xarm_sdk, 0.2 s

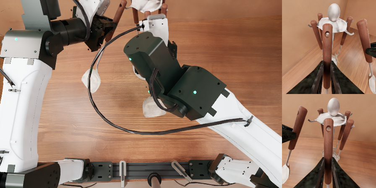R 342 -4 369, 88 10 -47, 11 -99 -1, 16. L 400 102 377, 56 -67 -49, -78 -63 -1, 16. Camera 50 10 786, 33 3 -94, -2 -100 -4
right.set_servo_cartesian([341.9, -3.6, 368.5, -178.6, -62.0, 5.2])
right.set_gripper_position(149)
left.set_servo_cartesian([399.6, 102.4, 377.4, -178.6, -60.8, -52.1])
left.set_gripper_position(147)

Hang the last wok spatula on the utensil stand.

right.set_servo_cartesian([346.3, 2.0, 357.3, -181.0, -60.5, 7.6])
right.set_gripper_position(0)
left.set_servo_cartesian([405.3, 102.1, 365.8, -181.7, -59.3, -49.4])
left.set_gripper_position(0)
